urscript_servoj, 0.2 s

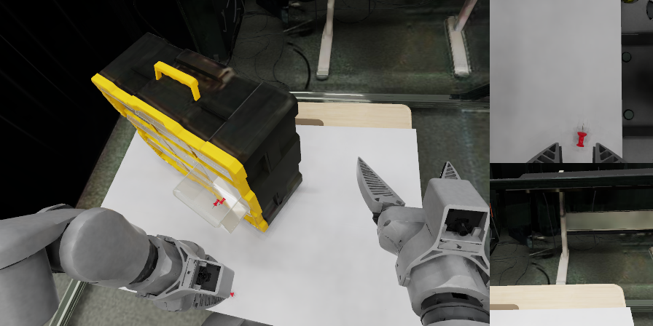R joints -69 1 1 -102 -1 -53 1, 514 -226 192, 90 1 -43, 0 -100 -2, 119. L joints -14 23 128 -79 -53 32 -43, 295 79 64, 0 -16 -99, -100 3 -1, 22. Base. Camera 258 -96 640, 47 26 -85, 17 -96 -20
servoj([-1.1962, 0.0199, 0.0133, -1.7818, -0.0099, -0.9287, 0.0150]) # right
rq_move(2) # right
servoj([-0.2476, 0.4063, 2.2295, -1.3760, -0.9336, 0.5520, -0.7530]) # left
rq_move(209) # left
set_base([0.000, 0.000, 0.0000])

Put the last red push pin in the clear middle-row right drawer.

servoj([-0.2288, 0.3893, 2.2358, -1.3510, -0.9171, 0.5302, -0.7614]) # left
rq_move(207) # left
set_base([0.000, 0.000, -0.0001])
